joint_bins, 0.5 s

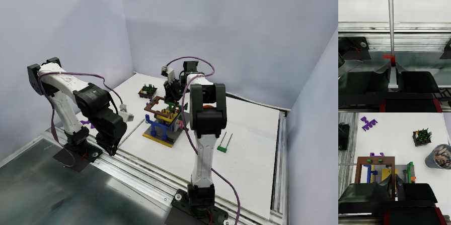R joints 30 105 88 -31 -46 -42, 349 18 182, 4 86 -51, 100 -2 5, 11. L joints -95 83 71 -80 -15 -95, -8 69 139, 26 1 -97, 0 -100 -1, 14. Camera -290 -340 692, 68 37 -63, 47 -88 -1

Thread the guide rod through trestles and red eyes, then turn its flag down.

129 128 132 125 131 129 0 128 128 128 128 128 128 0
